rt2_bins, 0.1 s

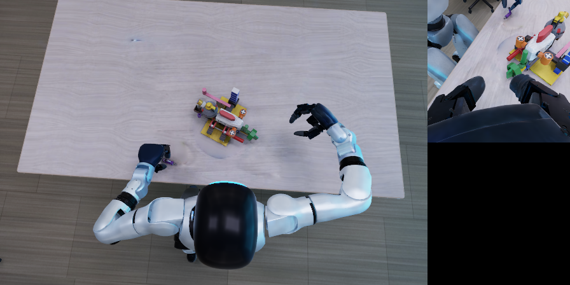R 280 -229 193, -26 77 -59, 95 32 1, 30, tips -18 70 128, -17 108 126, -51 51 54. L 178 213 42, -8 -23 -97, 96 -27 -1, 23, tips 2 66 126, 3 97 131, 43 43 56. Camera 31 27 996, 23 1 -97, 3 -100 0

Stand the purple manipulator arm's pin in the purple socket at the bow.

0 128 128 128 128 128 128 157 128 128 128 128 128 128 128 128 128 128 128 128 128 128 128 175 128 128 128 128 128 128 128 128 128
